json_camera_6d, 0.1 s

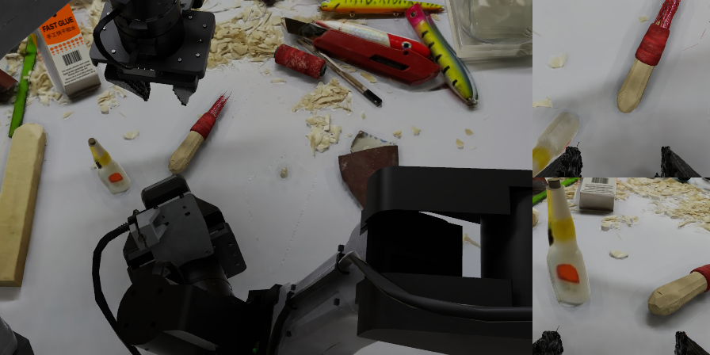R -104 33 746, -38 -64 67, 90 -41 11, 52. L -100 -87 730, 0 44 90, 99 14 -7, 39. Camera 739, 0 -44 -90
{"right": {"position": [-0.104, 0.033, 0.746], "rotation": [-0.200, -0.646, -0.737, 0.905, -0.410, 0.114], "gripper": 0.052}, "left": {"position": [-0.100, -0.087, 0.730], "rotation": [0.153, -0.886, 0.437, 0.988, 0.137, -0.068], "gripper": 0.039}}

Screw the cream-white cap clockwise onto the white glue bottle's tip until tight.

{"right": {"position": [-0.128, 0.025, 0.746], "rotation": [-0.201, -0.606, -0.770, 0.898, -0.427, 0.102], "gripper": 0.052}, "left": {"position": [-0.072, -0.086, 0.735], "rotation": [-0.055, -0.886, 0.460, 0.998, -0.043, 0.036], "gripper": 0.040}}
